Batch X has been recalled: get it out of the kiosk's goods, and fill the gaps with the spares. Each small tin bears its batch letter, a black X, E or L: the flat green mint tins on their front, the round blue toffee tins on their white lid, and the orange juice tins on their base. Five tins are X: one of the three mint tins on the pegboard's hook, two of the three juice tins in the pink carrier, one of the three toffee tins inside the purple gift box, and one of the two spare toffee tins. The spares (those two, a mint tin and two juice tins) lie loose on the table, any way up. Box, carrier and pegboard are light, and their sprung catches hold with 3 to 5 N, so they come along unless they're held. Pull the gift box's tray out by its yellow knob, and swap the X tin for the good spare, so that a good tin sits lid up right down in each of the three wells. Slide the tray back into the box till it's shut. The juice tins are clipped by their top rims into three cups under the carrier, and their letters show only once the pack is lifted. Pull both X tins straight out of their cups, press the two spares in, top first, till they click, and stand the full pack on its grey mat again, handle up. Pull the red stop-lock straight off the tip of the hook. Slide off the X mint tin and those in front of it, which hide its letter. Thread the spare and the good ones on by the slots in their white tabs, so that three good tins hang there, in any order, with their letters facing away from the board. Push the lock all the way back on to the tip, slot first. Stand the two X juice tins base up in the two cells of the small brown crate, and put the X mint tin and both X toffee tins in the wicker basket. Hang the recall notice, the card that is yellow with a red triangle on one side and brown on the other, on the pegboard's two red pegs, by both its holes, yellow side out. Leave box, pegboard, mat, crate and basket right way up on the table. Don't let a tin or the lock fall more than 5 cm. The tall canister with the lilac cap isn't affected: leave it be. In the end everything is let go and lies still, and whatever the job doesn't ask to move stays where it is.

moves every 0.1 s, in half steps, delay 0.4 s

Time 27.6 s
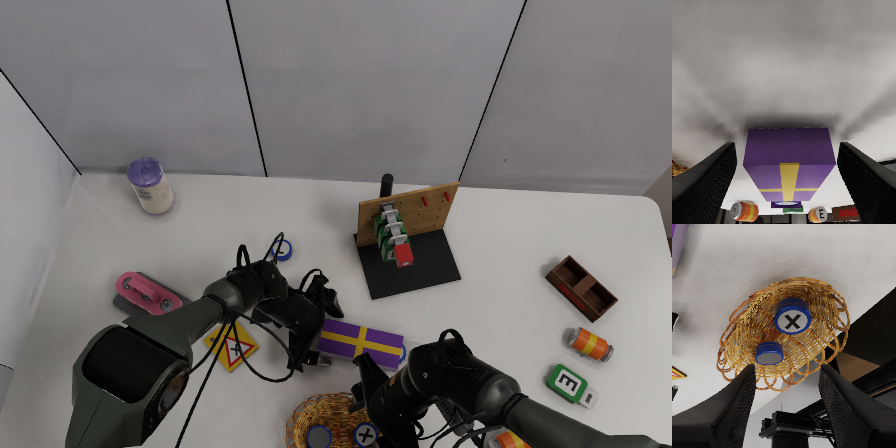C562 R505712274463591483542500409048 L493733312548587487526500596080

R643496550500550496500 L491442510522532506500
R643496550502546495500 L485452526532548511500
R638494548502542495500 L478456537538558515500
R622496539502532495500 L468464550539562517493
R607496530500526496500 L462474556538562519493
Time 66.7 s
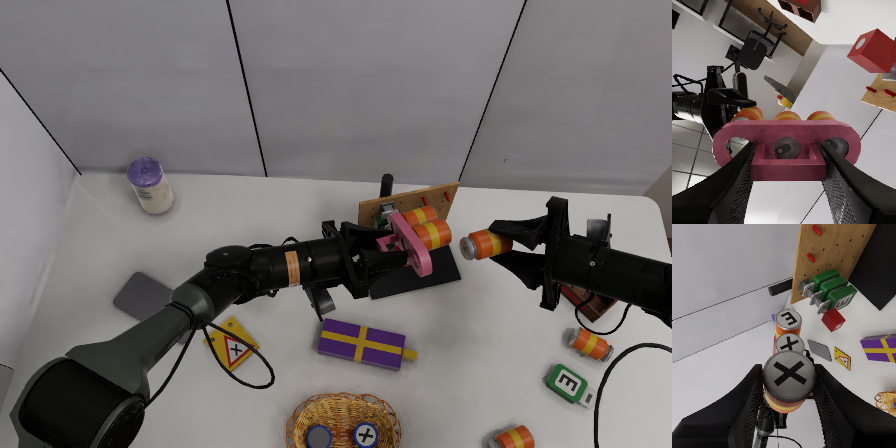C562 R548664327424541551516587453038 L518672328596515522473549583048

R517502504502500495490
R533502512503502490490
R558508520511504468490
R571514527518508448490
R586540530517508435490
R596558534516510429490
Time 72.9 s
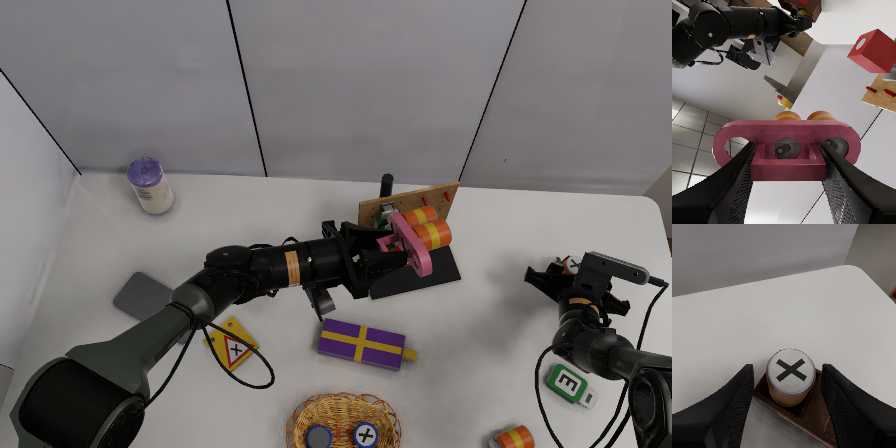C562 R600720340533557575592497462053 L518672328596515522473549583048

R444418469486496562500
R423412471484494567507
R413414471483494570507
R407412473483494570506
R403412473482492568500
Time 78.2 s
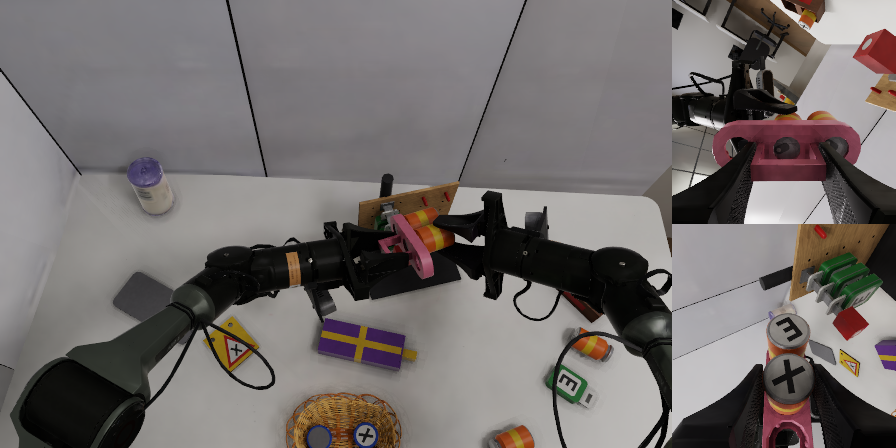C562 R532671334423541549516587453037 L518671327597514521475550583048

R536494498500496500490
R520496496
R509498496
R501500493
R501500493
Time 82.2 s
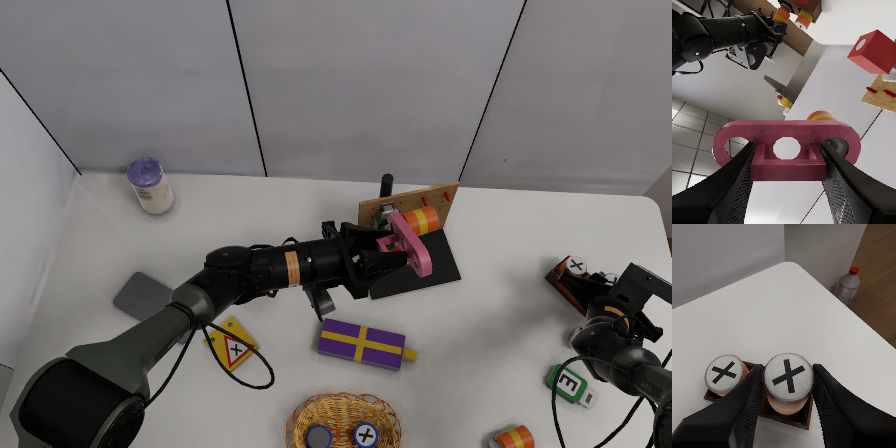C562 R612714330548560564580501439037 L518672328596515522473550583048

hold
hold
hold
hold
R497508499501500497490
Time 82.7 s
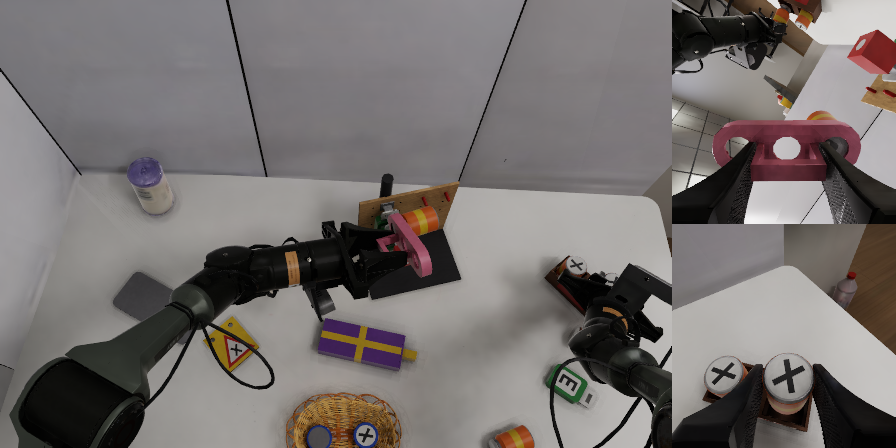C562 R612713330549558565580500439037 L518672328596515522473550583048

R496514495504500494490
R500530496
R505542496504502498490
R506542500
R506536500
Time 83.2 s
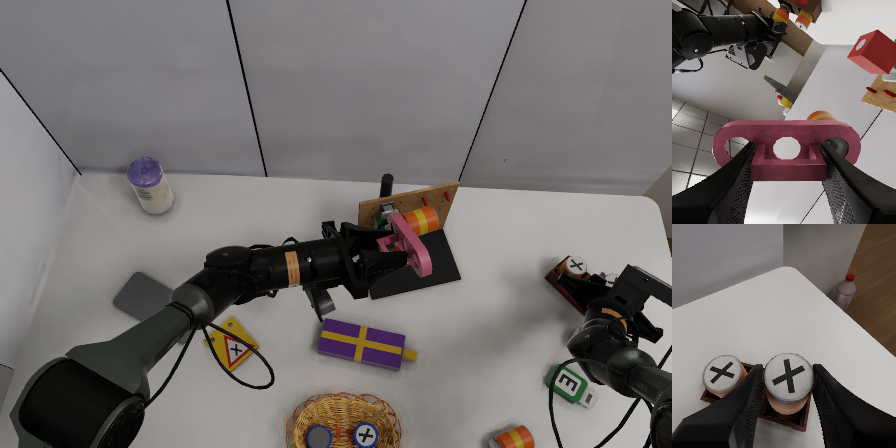C562 R612714329550557565580498440037 L518672328596515522473550583048

R503520501
R501508502
R502502499501502502516
R502502499501502502516
R502502499501502502514
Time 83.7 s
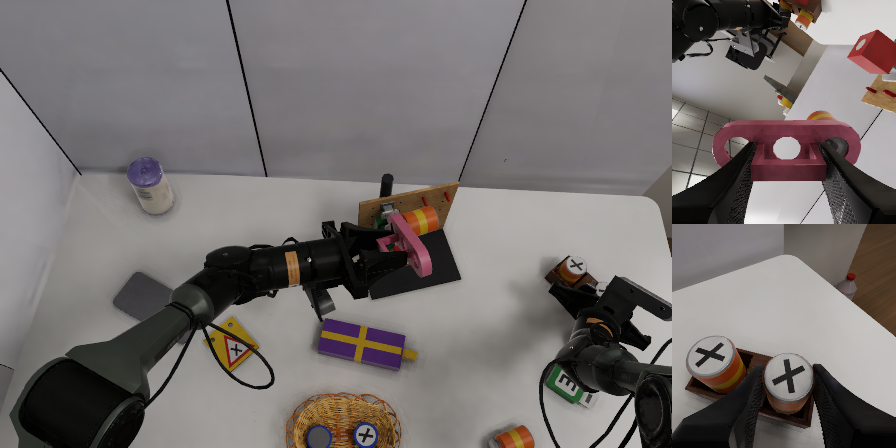C562 R611722329551556566580498440037 L518672328596515522473550583048

hold
hold
hold
hold
hold
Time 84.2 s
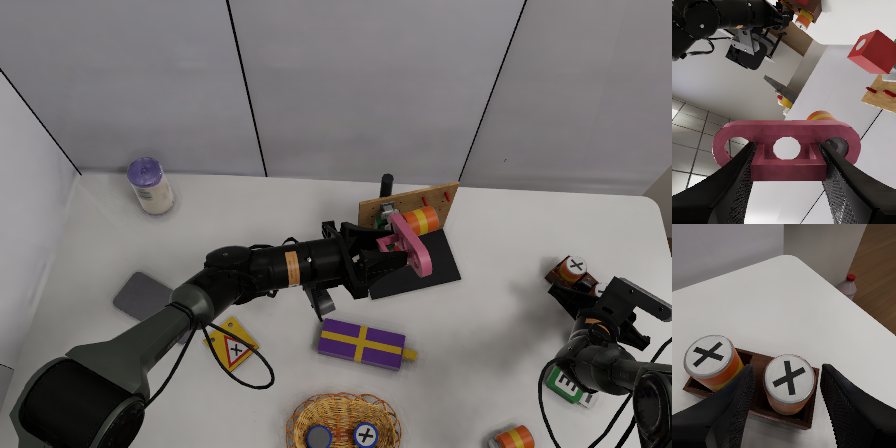C562 R612722329551555566580498440052 L518672328596515522473550583048

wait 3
R486480493
R472460483501498502500
R467446472
R469442465
R475452460500502522500
R480464456502504538500
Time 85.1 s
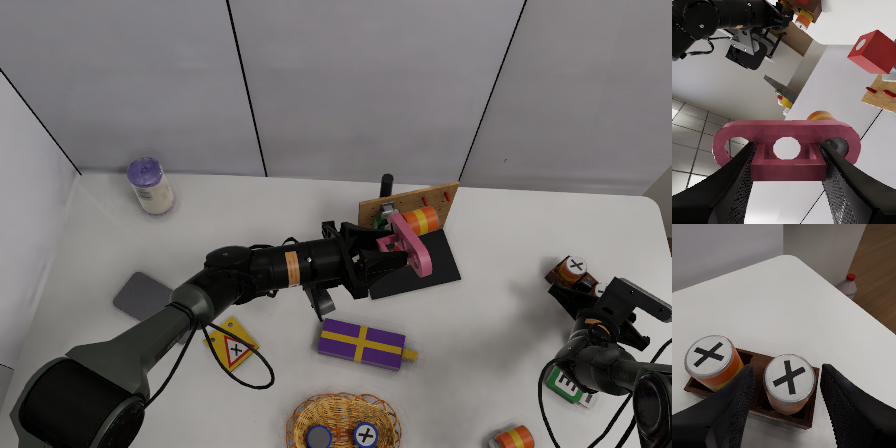C562 R611721329551555566580499439052 L518672328596515522473550583048

R468478442501502556500
R457486425500504565500
R440494410494504569500
R432500402487504570500
R427506394480506568506
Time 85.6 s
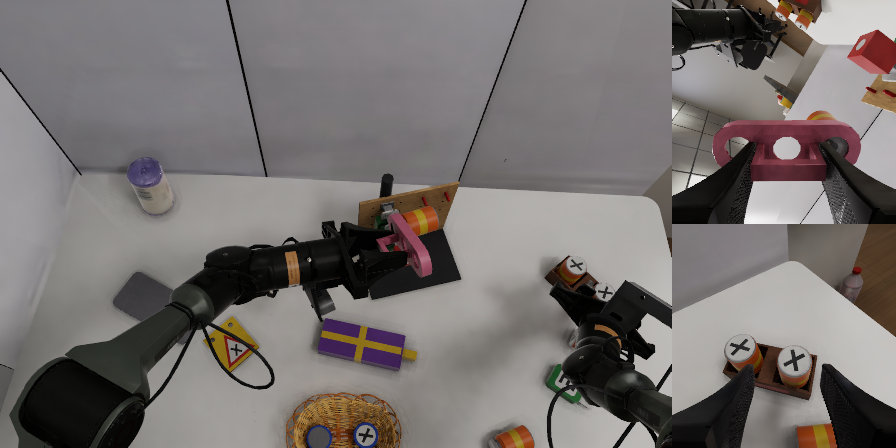C562 R605710322545559567579509439052 L518672328596515522473550583048

R421508390476508568506
R417510387468512565505
R420514383460512561500
R428518387451510554500
R431520394445508550500
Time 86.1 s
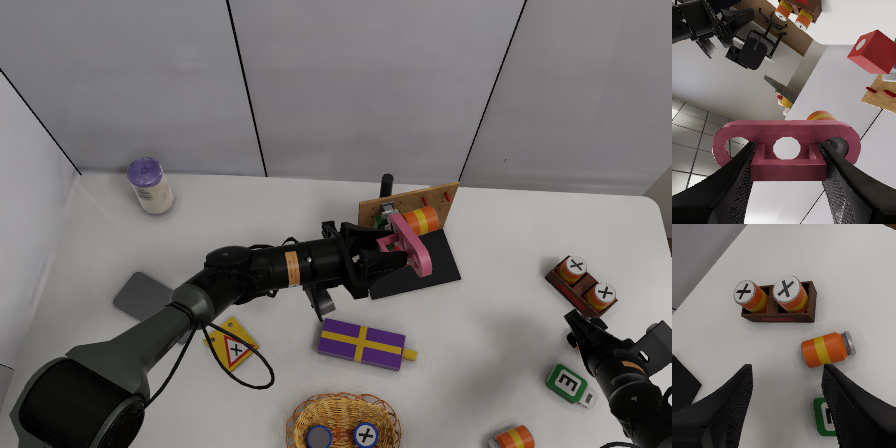C562 R594708304516577562563540434056 L518672328596515522473550583048

R437518409440506544500
R448514424440504537500
R461516440437502532500
R466518449434500529500
R474520463441498524500
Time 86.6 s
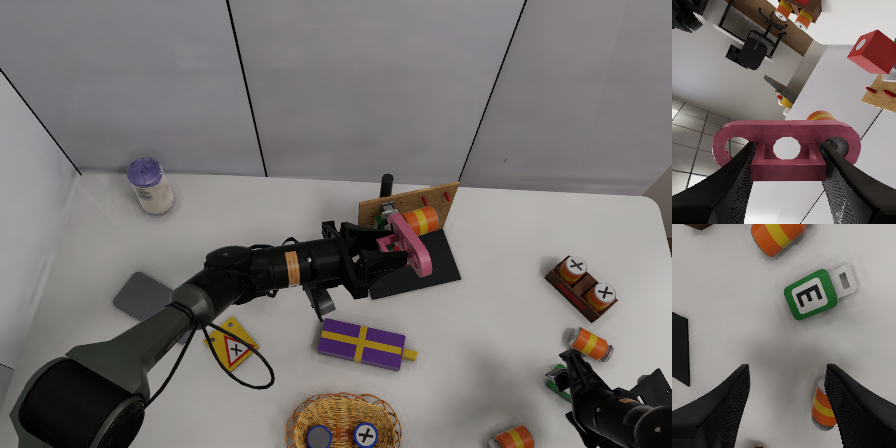C562 R579711283486592536540538417059 L518672328596515522473550583048

R480520471449496518500
R484528481468496511500
R485534484483498507500
R489524489493498503500
R493512494
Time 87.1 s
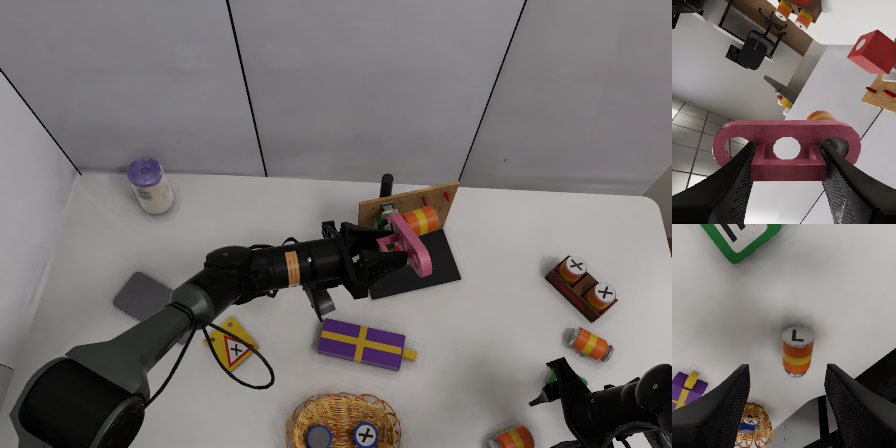C562 R573715273468595497533509406059 L518672328596515522473550583048

R493504494
R493502494
R493502494
R493502494
R495500493
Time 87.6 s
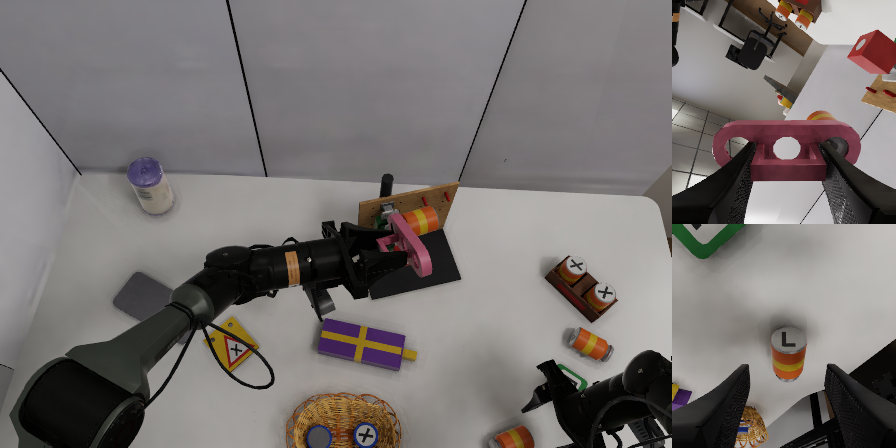C562 R571720272466593488534500406059 L518672328596515522473550583048

R496500495
R497500497
R497500497
hold
hold
hold
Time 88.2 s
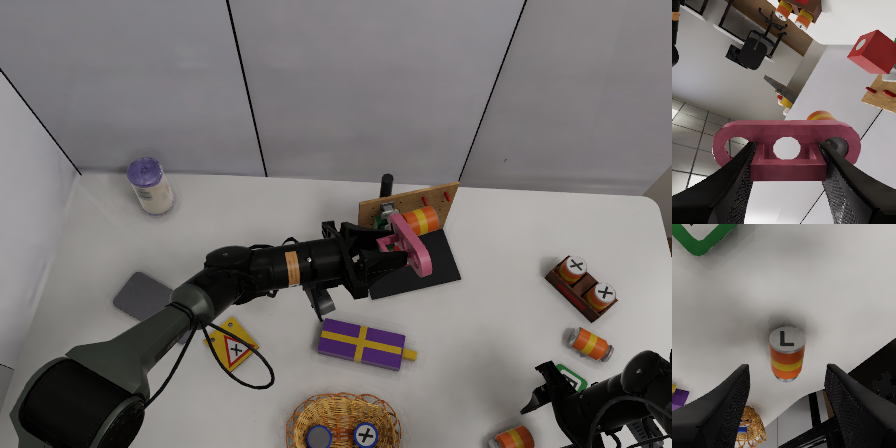C562 R571720271465593487534500406059 L518672328596515522473550583048

hold
R496516500
R493534499
R488552498
R489560500503500497500
R490554502505500496500
R493546505505500496500
R498528505
R502514506
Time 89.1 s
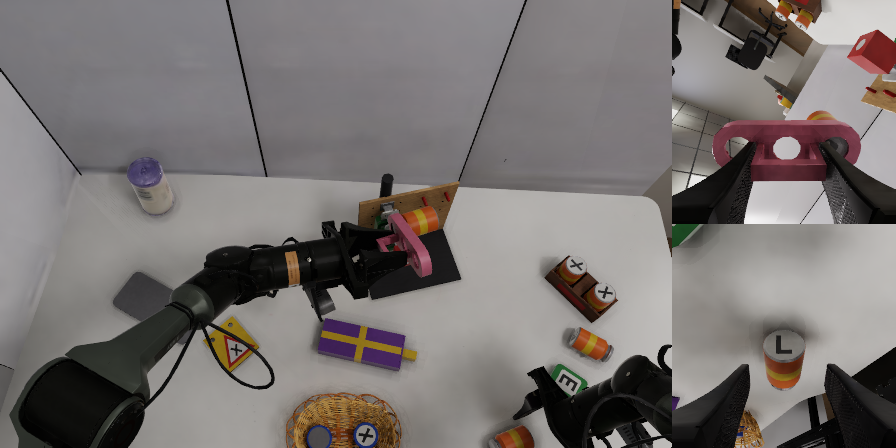C562 R569725270464592485535498406059 L518672328596515522473550583048

R504506505503502497460
R504504505501502497460
R504504505501502497460
R504502505502500499462
R504502505502500499462
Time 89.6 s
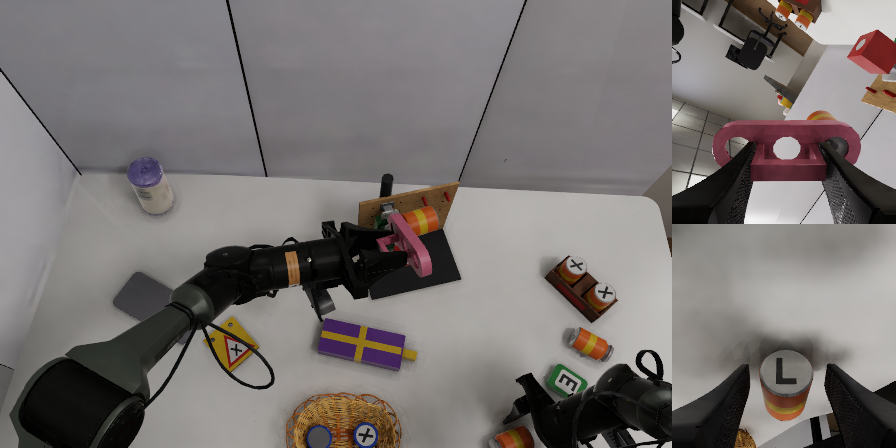C562 R567732269465593486535499406053 L518672328596515522473550583048

R502502504502500499462
R502502504
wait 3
R501478502
R502452504
R505434507506502500490
R507422506510500503490
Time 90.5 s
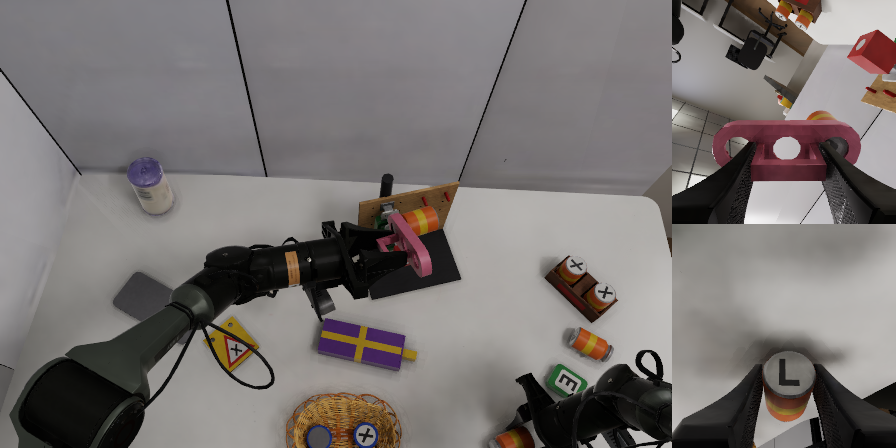C562 R567732270465593486535499406038 L518672328596515522473550583048

R498412531523498508490
R492404559535498512490
R482400589543496515490
R474400606544496517490
R471398615544496517490
R471394620544496517490
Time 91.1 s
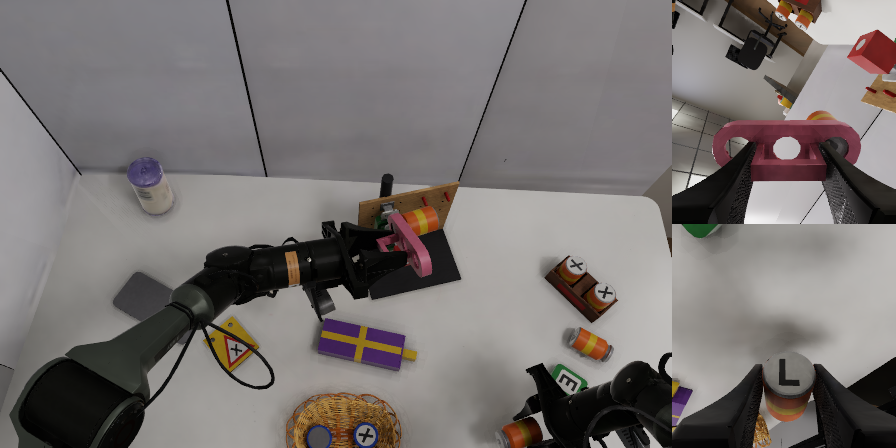C562 R567721273464593495533508406038 L518672328596515522473550583048

R470392622545496516490
R470392622544496517490
R467396621544496517490
R465396622543496515490
R461396622545496516490
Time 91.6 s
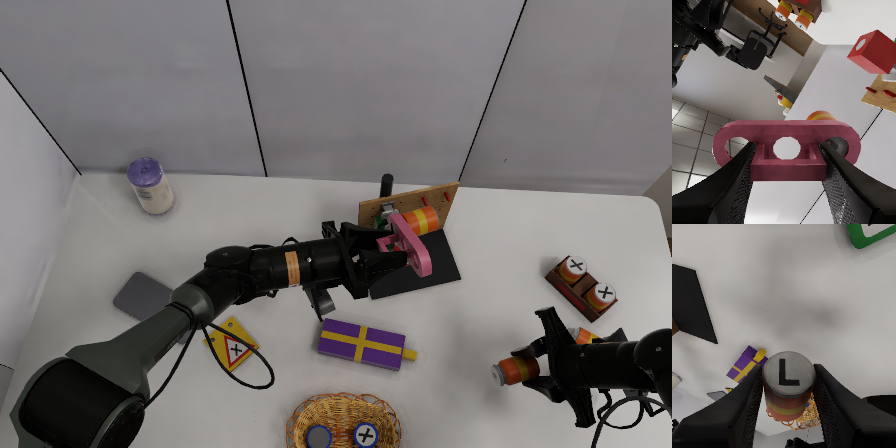C562 R564703296455587522530538413038 L518672328596515522473550583048

R460396624547498515490
R457398617552498516490
R454402609554498517490
R452422573549498515490
R453440543541498511490
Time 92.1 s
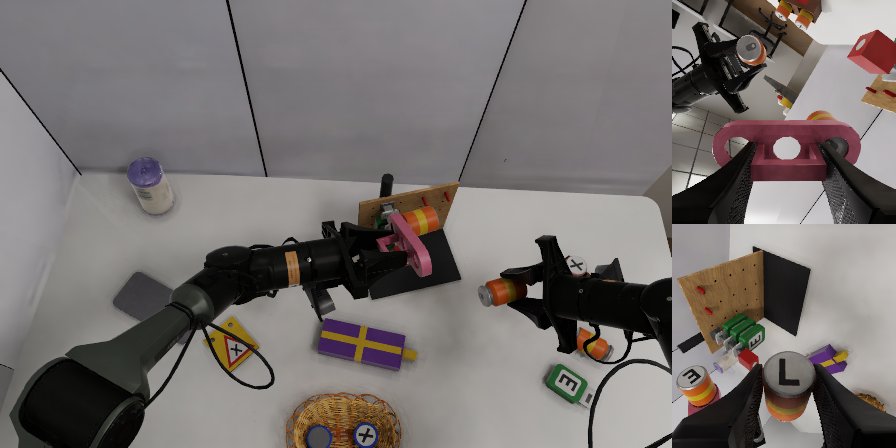C562 R558686321446572544525564427038 L518672328596515522473550583048

R454458514526498507490
R455472495514498503490
R468478489507498501490
R481474490507498501490
R491470495507496501490
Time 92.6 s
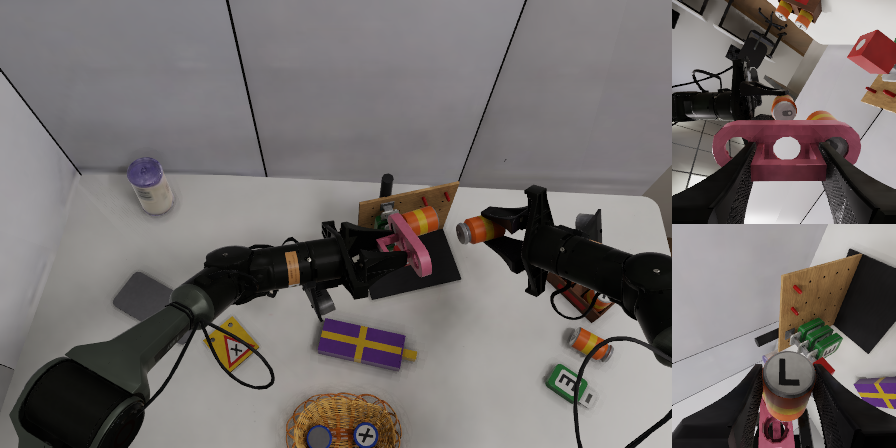C562 R550674339441551563517584449038 L518672328596515522473550583048

R494470496507496501490
R493470494507496501490
R493470494507496501490
R493474494506496500490
R494482496
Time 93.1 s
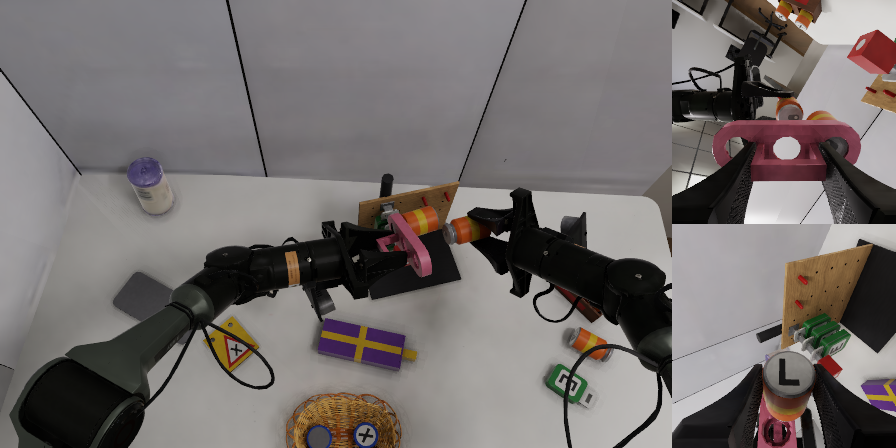C562 R545675339441549564517585450038 L518672328596515522473550583048

R497488497
R497494499
hold
hold
hold
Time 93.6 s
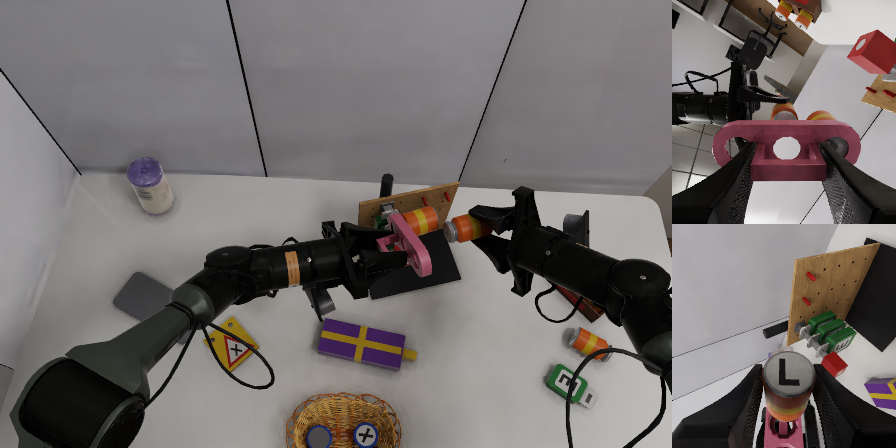C562 R545672338441548565517586452038 L518672328596515522473550583048

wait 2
R485502495
R469504493
R459506489500498500490
R459512489
R461512490
R465512493
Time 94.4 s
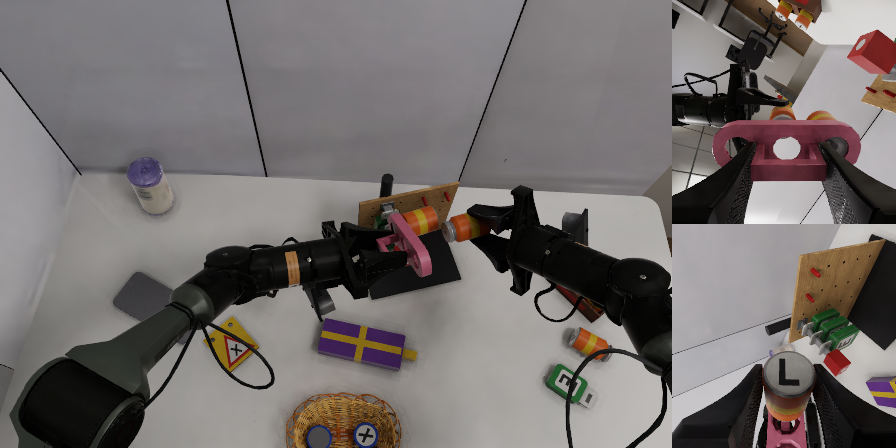C562 R543671338439547564518587453038 L518672328596515522473550583048

R469510493496504502490
R474510493497506503490
R485510495495506504490
R495510498494506502490
R497510497
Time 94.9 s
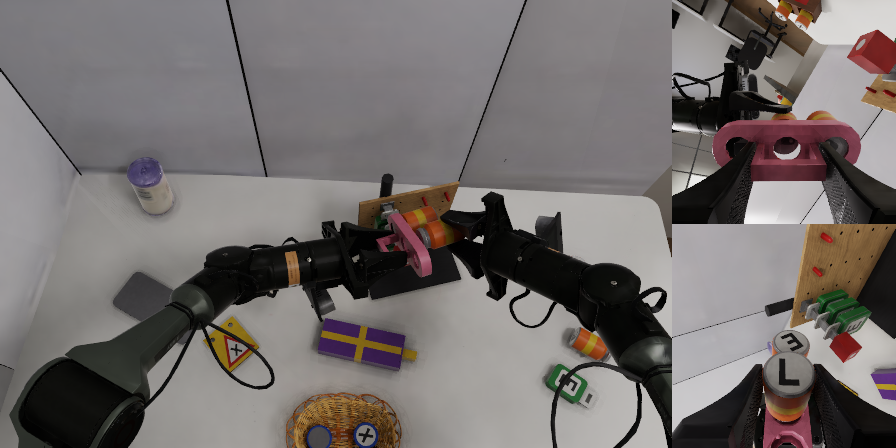C562 R534671335438547563520587455038 L518672328596515522473550583048

R498510494
R498508494
R498508494
R498508496
R498508496
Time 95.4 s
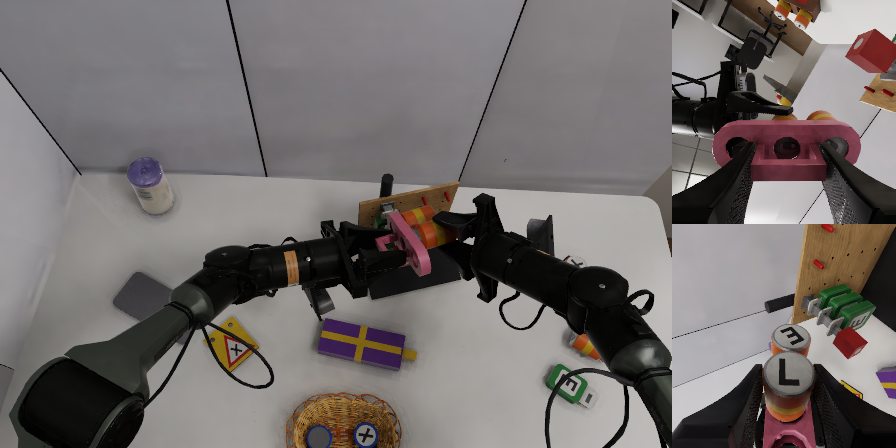C562 R532671335439547564518587454038 L517672328596515522473550583048

R498506496
R499502498
hold
hold
R494502500
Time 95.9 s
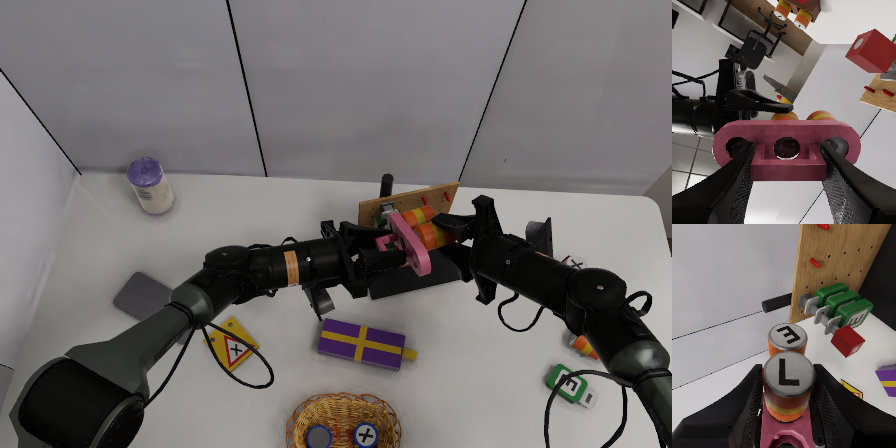C562 R532672335439547564517586453038 L517672328596515522473550583048

R485502500498498501490
R482500499
R477498496499496503490
R480498497
R481498497
R486498497
R491498499
R491498499
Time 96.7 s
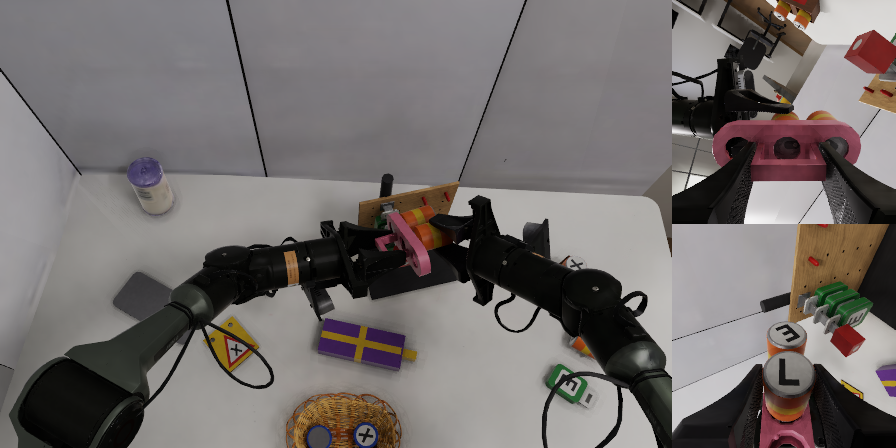C562 R531672335440548564517586452038 L517672328596515523473550582048

R491498499
R491498499
R491498499
R494498500
R494498500
R494498500
R495498498
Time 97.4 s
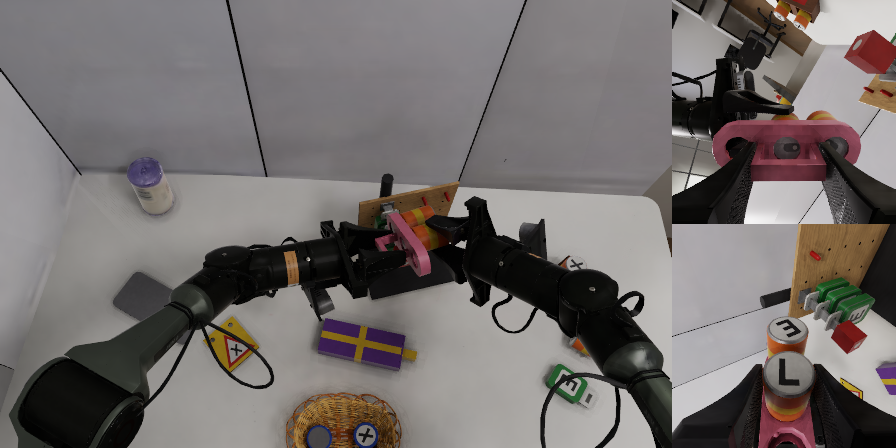C562 R530672334439548563518586452038 L517672328596515523473550582048

R495498498
R495498498
R495498498
R495498498
R497498497
R497498499
R497500499
R497500499
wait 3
R497500499500500500528
R497500499500500500528
R499500498500500500524
R524504512502508495505 L493498509
R533506517502512495500 L488500513
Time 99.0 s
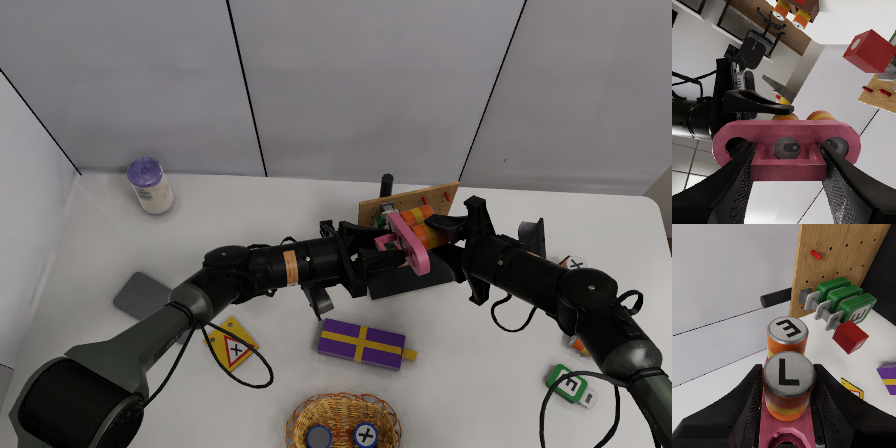C562 R529672335439547563518586452039 L517672328596515523473550582048

R530506516502510495500 L490500513
R522506513502508495500 L491500510
R531494492502504495500 L494500507
R543482472 L497500503
R544476460503498492500
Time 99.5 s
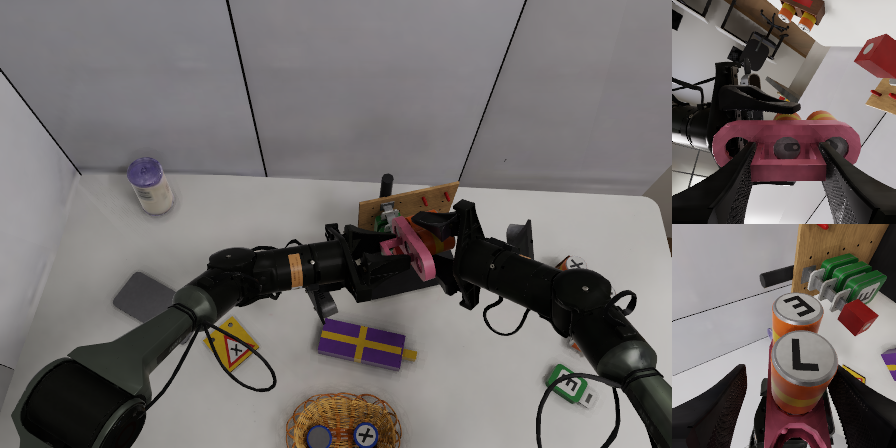C562 R525671332434546560517586452064 L519672327597515521474550583048

R535478453503492490500
R530490458509480475500
R531500464517472461500
R541516468518464448500
R551524471519462440500
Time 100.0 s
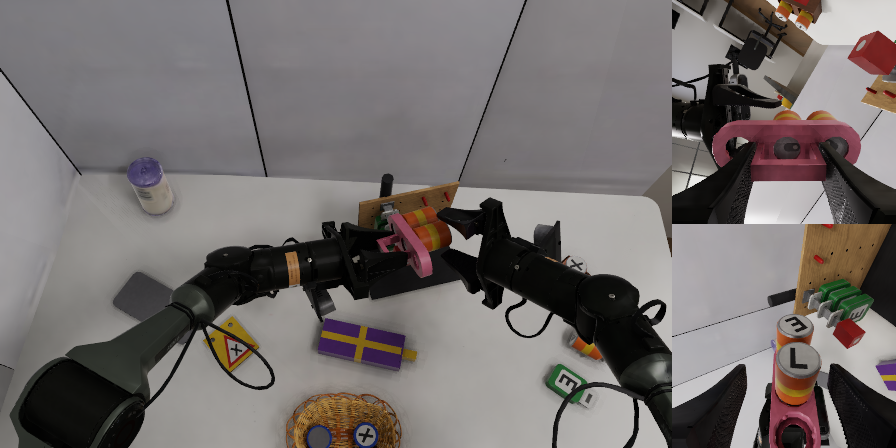C562 R534668332439546564518587454064 L518672328596515522473550583048

R559538474514460438500
R561548475509460438500
R564552476506460439500
R567556479502460441500
R572560480496458441500
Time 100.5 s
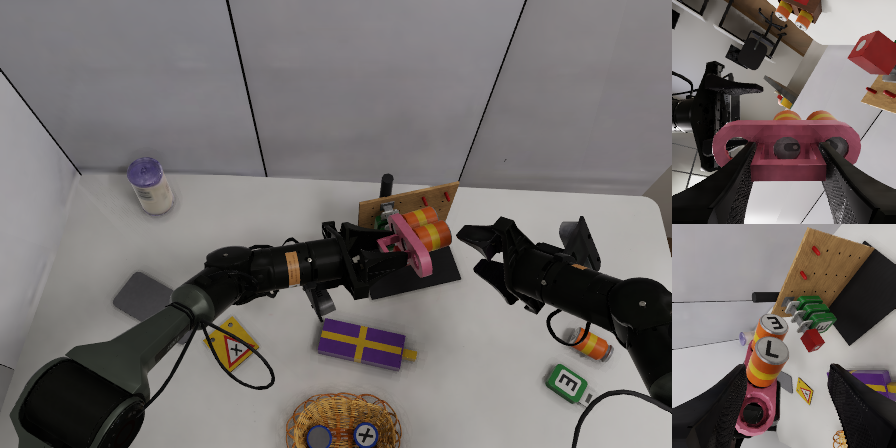C562 R543670326443557559549581469064 L518672328596515522473550583048

R575562478493456440500
R576564475489454442500
R578566475486452443500
R579566477482450445495
R579566477479450448495
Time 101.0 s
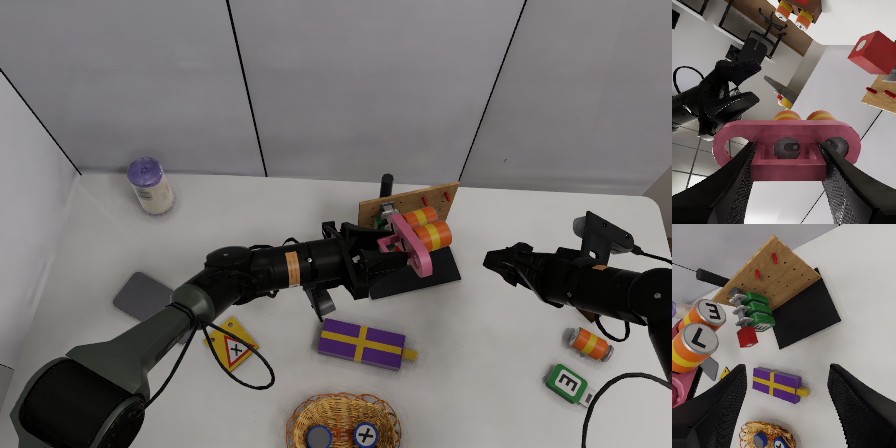C562 R557679323456576548583555490064 L518672328596515522473550583048

R575564478475450450500
R573564477474448452500
R571562478470448454500
R569560478469448454500
R565556480466448458500
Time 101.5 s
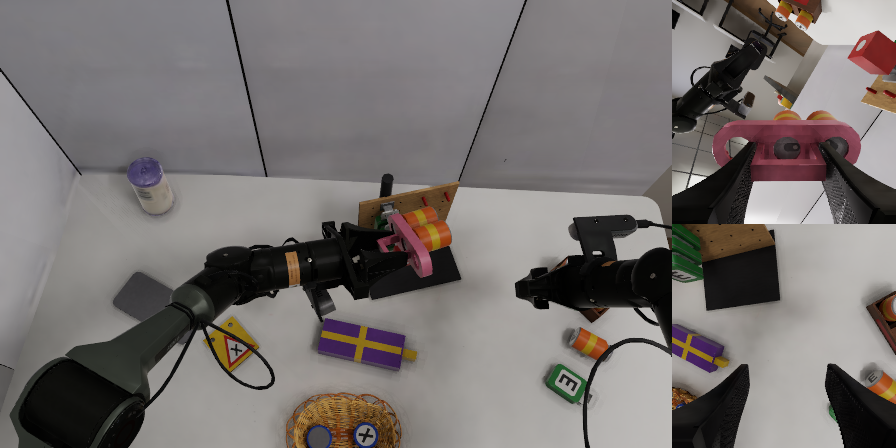C562 R572692319474592529596522516060 L518672328596515522473550583048

R563554479464446459500
R556552479463446461500
R553550481461446462500
R545544484460448465500
R541540483460448466500
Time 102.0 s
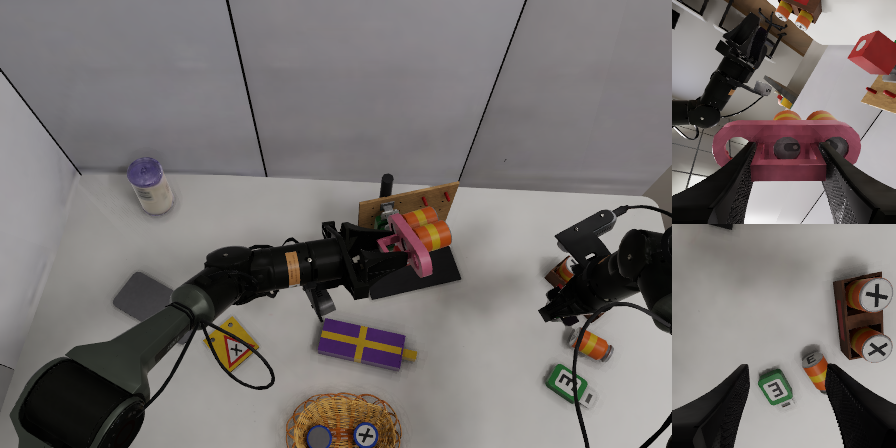C562 R587704316497600506588500547060 L518672328596515522473550583048

R531534485465454471500
R523530487471460475500
R519532488481476484500
R517536489489488489500
R511526491493496494500
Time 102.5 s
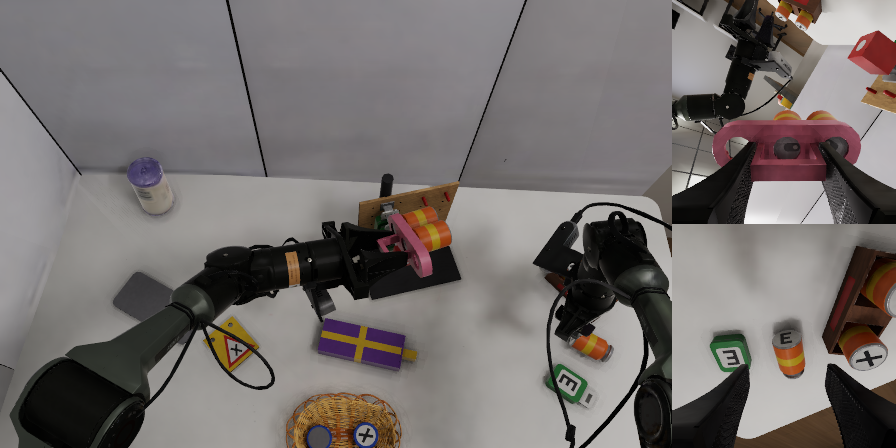C562 R596713314521597485565497576060 L518672328596515522473550583048

R507518491
R503510492
R505506491
R505506491
R505506491
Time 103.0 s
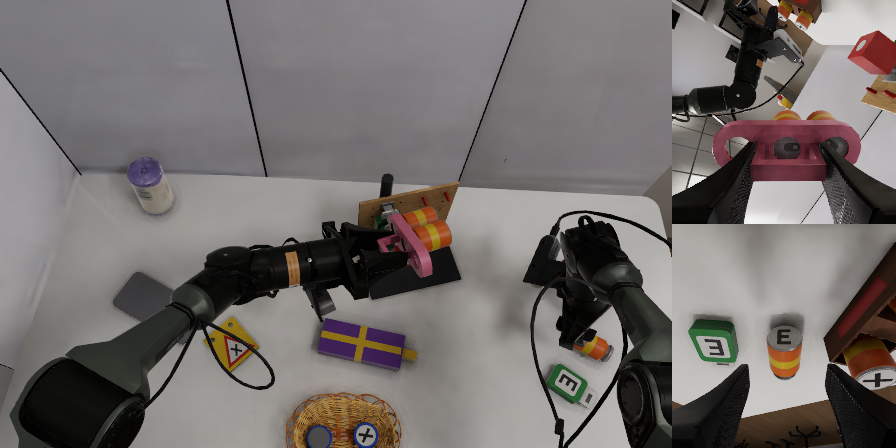C562 R598719313530593480554500584060 L518672328596515522473550583048

R503504492
R500502496
hold
hold
hold
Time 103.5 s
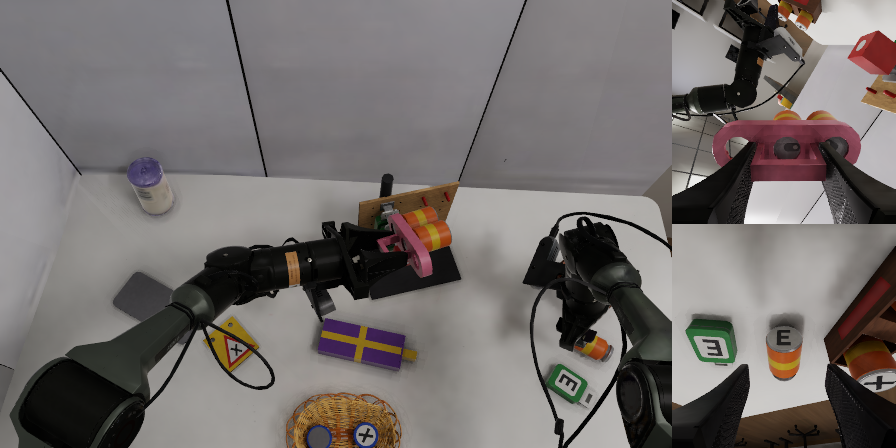C562 R599719312531593480553501585060 L518672328596515522473550583048

R503518497
R507534495501498502500
R510552494
R513560495
R513554495
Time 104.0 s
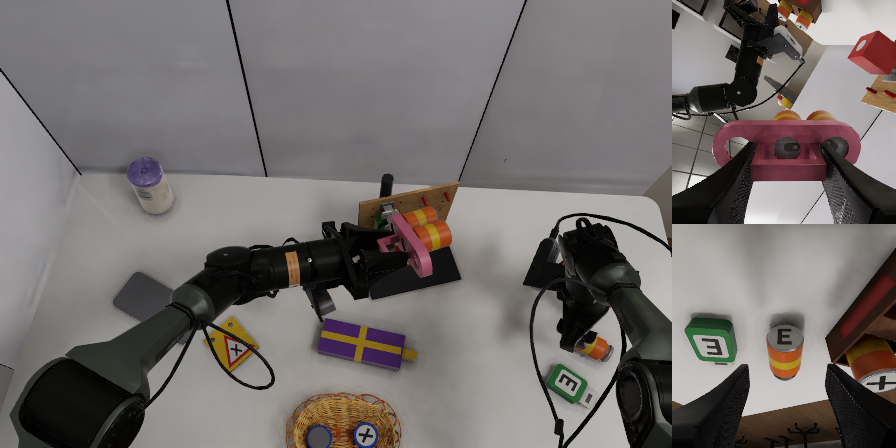C562 R599720312532593479554501584060 L518672328596515522473550583048

R512546497
R508526499
R507512501
R505502502503500501460
R503500503502500499460
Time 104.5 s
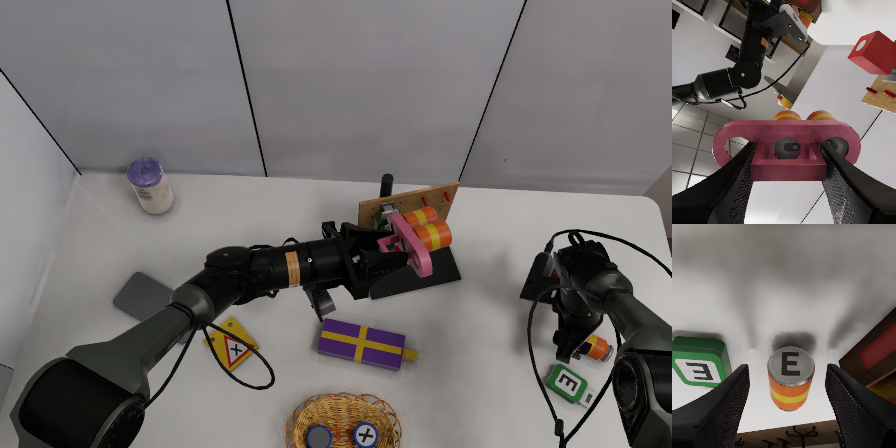C562 R600730310531593479552502585060 L518672328596515522473550583048

R503500501502500499460
R503500501500500500463
R503500501500500500463
R503498501500500500463
hold
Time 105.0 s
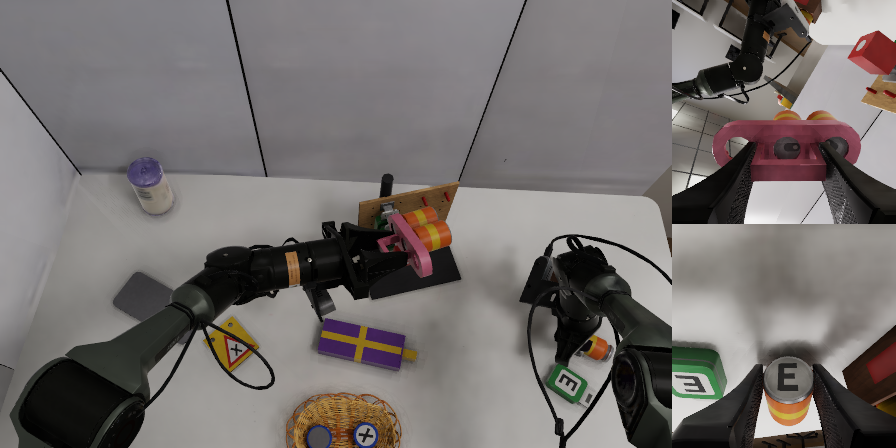C562 R601732310531593480552501585037 L518672328596515522473550583048

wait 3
R499472503501500502490
R495446504
R494432502503504503490
R494428502507510506490
R486440503516528513490
R481452508525542520490
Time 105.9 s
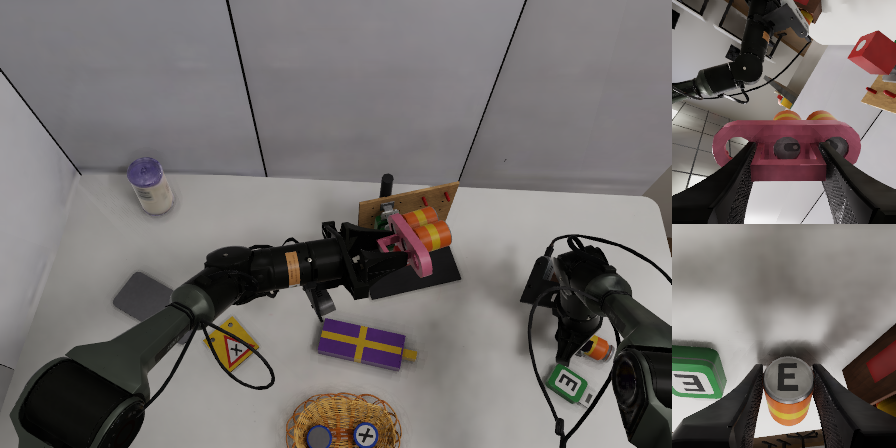C562 R601732310531593479552501585037 L518672328596515522473550583048

R473450513532552526490
R464448519535556529490
R459444521534556531490
R453444523533556534490
R450442525532556537490
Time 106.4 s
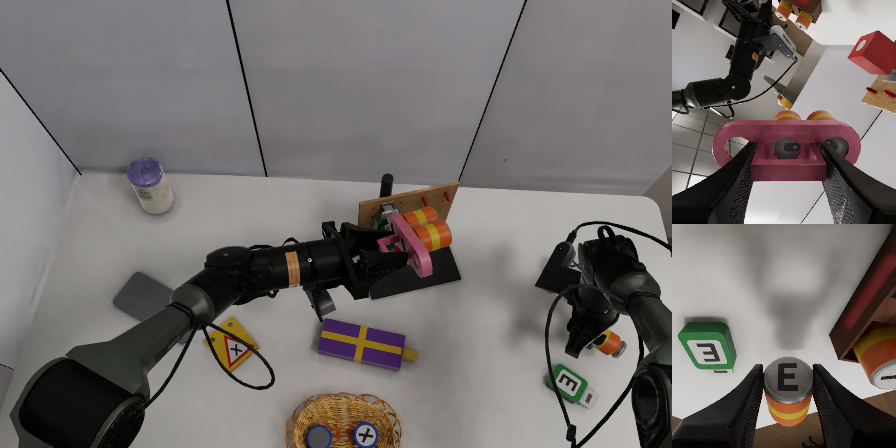C562 R601721310524596483564498577037 L518672328596515522473550583048

R446442526532556537490
R443438530531556539490
R441436530531554539490
R438430534529554544490
R434426535529554544490
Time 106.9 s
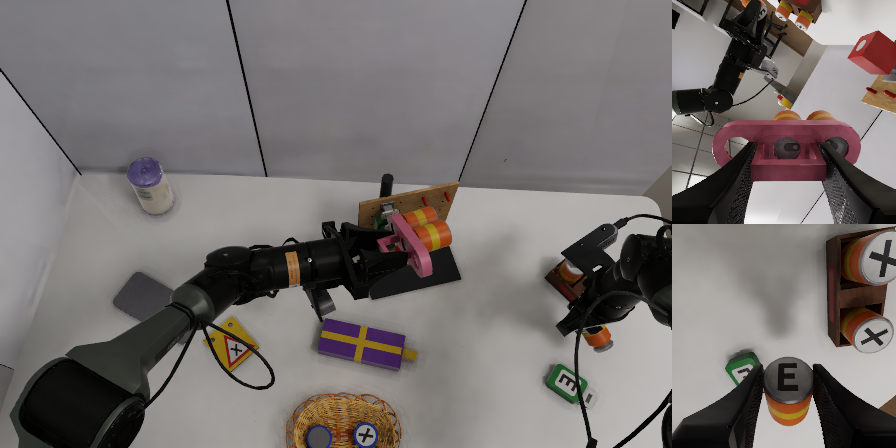C562 R595711313501600499588500547037 L518672328596515522473550583048

R433422536526552548490
R431420537525552550490
R431418537522550554490
R429418537521548556490
R426418536517546558490
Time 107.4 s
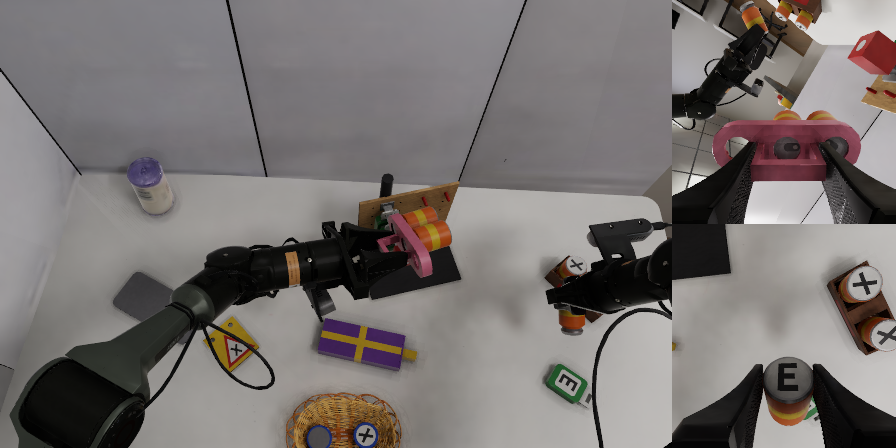C562 R584699319479596521597519512037 L518672328596515522473550583048

R426418535515544559490
R425418533510542563490
R424418531508540563490
R425422528505538565490
R426424526501536566490
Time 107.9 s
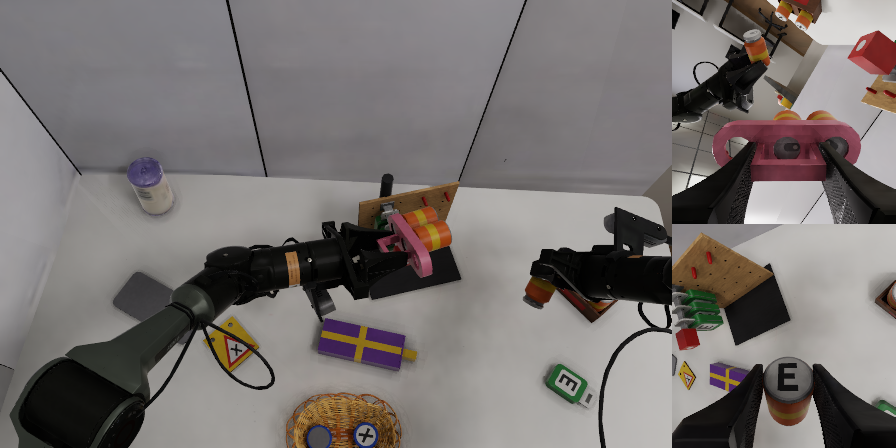C562 R572686325459581541585551484037 L518672328596515522473550583048

R430432520497534566490
R434438514494532565490
R442452506493528557490
R449462501492522549490
R451470496496514532490
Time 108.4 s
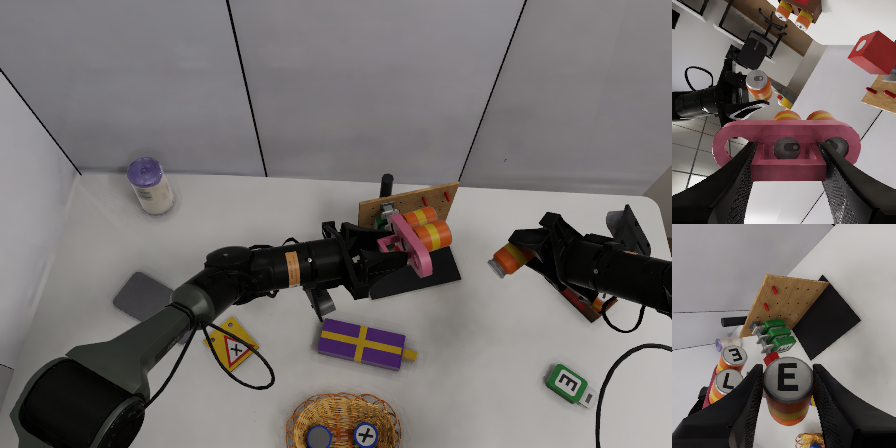C562 R560674330444561556550579465037 L518672328596515522473550583048

R451474492499506518490
R462478492503502507490
R474480495504502505490
R484482498504502505490
R487482501504500505490
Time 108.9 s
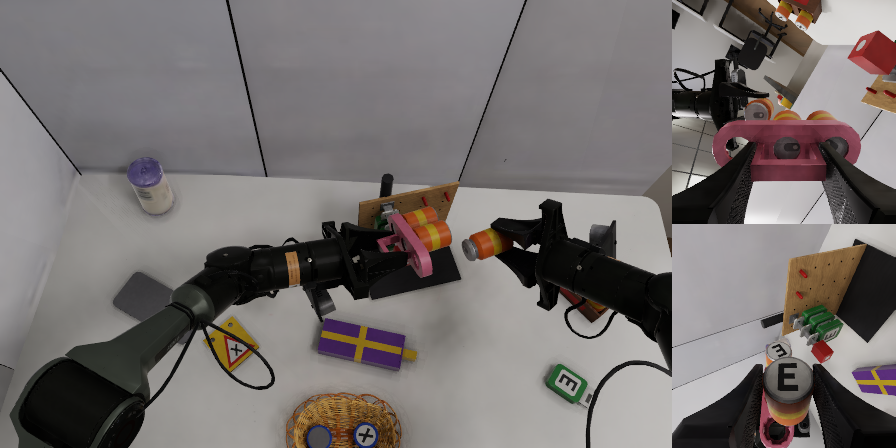C562 R551669331438547563518586453037 L518672328596515522473550583048

R489480500504500505490
R488480498504500505490
R489482500
R494488500
R498496501
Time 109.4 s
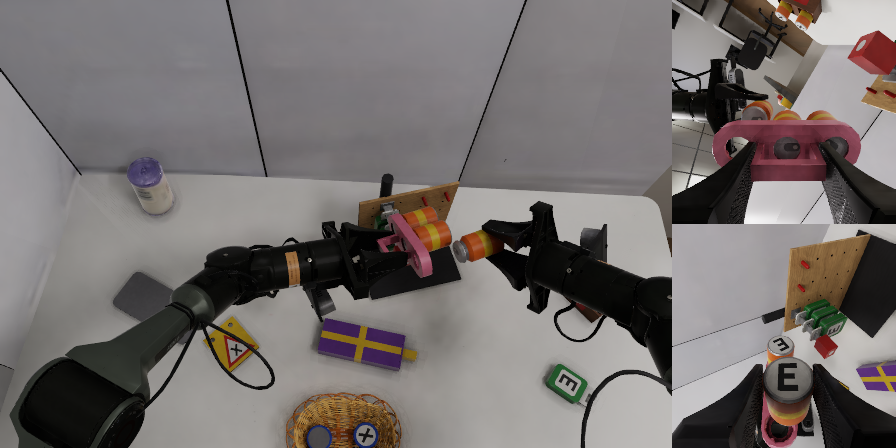C562 R548669331438547563517586452037 L518672328596515522473550583048

hold
hold
hold
R487502494500502500490
R476504488500504500490
